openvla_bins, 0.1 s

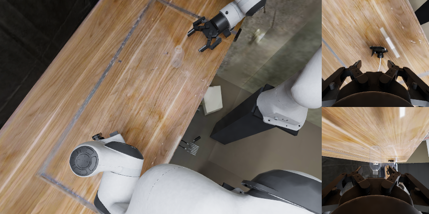R 150 -289 941, -80 56 23, 51 83 -23, 85. L -202 171 809, -7 14 99, 44 89 -10, 85. Camera 940, 0 -27 -96

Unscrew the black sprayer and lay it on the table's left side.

128 128 128 128 128 128 254 128 128 128 128 128 128 254
